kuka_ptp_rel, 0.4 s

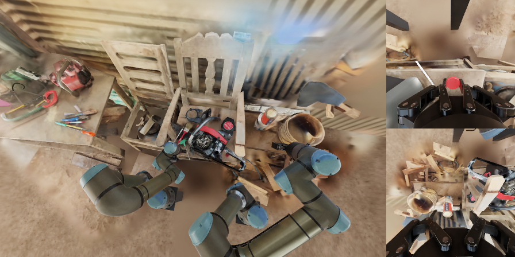R joints 44 -127 110 -95 -71 -40, 372 -369 420, 48 -1 -88, 2 100 0, 87. L joints 57 -94 151 -157 -85 -30, 361 254 16, 20 -1 -98, 3 100 -1, 39. Camera 81 3 1206, 38 13 -92, 16 -98 -8

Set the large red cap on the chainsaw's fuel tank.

L: PTP_REL {A1 -2.10, A2 -11.67, A3 -1.53, A4 12.64, A5 1.03, A6 -2.11}
L: GRIP(0.0)
